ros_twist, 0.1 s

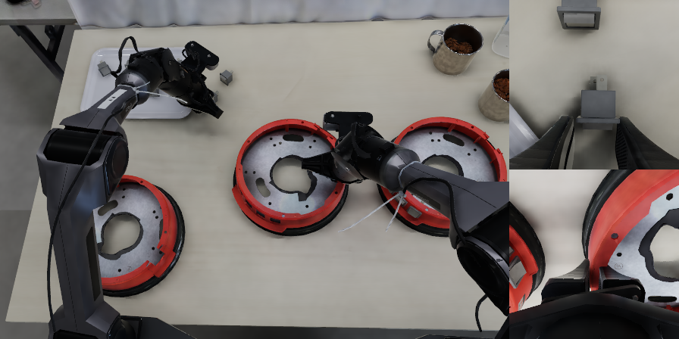R 330 -101 63, 25 -2 -97, 3 100 -2, 8. L 506 198 22, 27 -21 -94, -62 -78 0, 29. Camera 0 1 853, 38 8 -92, 6 -100 -7

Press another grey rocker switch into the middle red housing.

right_twist: {linear: {x: 0.000, y: 0.000, z: 0.000}, angular: {x: 0.00, y: 0.00, z: 0.00}}
right_gripper: {position: 0.000}
left_twist: {linear: {x: 0.000, y: 0.000, z: 0.000}, angular: {x: 0.00, y: 0.00, z: 0.00}}
left_gripper: {position: 0.017}
